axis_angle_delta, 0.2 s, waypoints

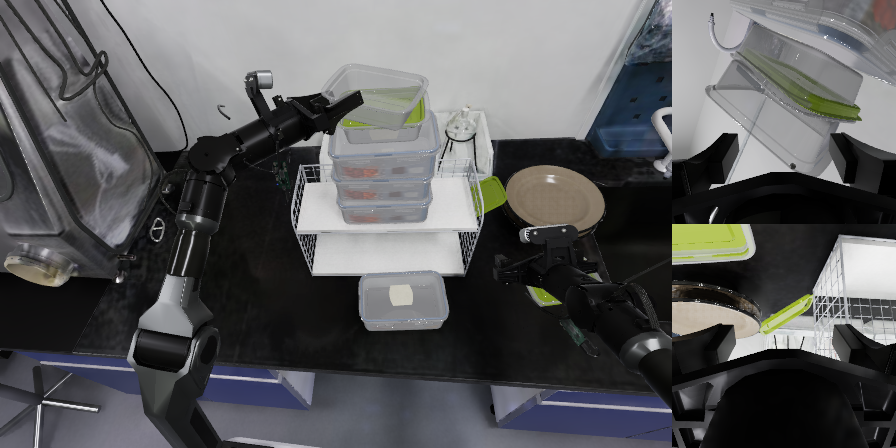R 407 -245 173, 74 11 -66, -15 99 -1, 86. L 490 102 494, 63 -78 3, 71 56 -43, 85. Camera 3 5 813, 59 18 -79, 12 -98 -13

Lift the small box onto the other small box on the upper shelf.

right position: 0.0 0.0 0.0
left position: -1.5 -1.0 -0.2; rotation: 0.23 0.33 -0.91 3.4; gripper: 8.6
